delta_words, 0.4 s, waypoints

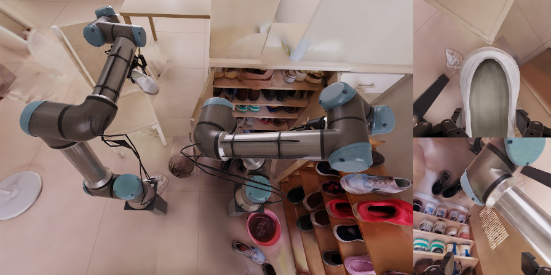R 343 634 379, -40 84 37, -87 -23 -43, 87. L -348 699 749, 21 96 -20, 65 2 76, 76. Camera 860, 2 87 48, 100 -2 0

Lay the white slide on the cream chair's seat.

R right 89 down 74 near 132 tipaway 2 cw 23 tipleft 3 open 1 L left 142 down 89 away 62 cw 10 tipright 1 close 41
